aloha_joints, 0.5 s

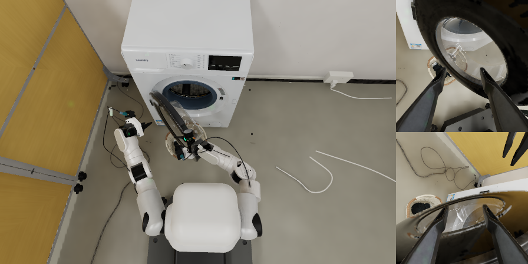R joints -61 -11 71 18 17 32 18, 339 125 634, 30 80 -52, 66 22 72, 41. L joints -61 29 11 60 -40 -24 78, 418 282 653, 66 -41 -63, -12 -89 45, 41. Camera 61 9 1528, 35 2 -94, 5 -100 0
[-1.056, 0.510, 0.187, 1.053, -0.704, -0.412, 1.359, 0.99, -1.069, -0.198, 1.233, 0.318, 0.297, 0.554, 0.316, 1.00]

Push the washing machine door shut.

[-1.056, 0.510, 0.187, 1.053, -0.704, -0.412, 1.359, 1.00, -1.276, -0.168, 1.423, 0.455, 0.316, 0.556, 0.341, 1.00]
